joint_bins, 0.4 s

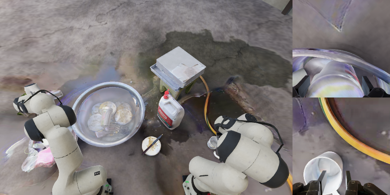R joints -37 -10 -3 -163 6 150 -39, 276 -546 104, 2 7 -100, -11 -99 -7, 36. L joints 18 41 23 -91 -2 103 3, 427 716 96, -45 -10 -89, 56 -81 -19, 88. Camera -110 9 1282, 55 -2 -84, -4 -100 0

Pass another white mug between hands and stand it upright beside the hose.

128 127 129 128 127 129 130 106 128 128 128 128 128 128 128 255
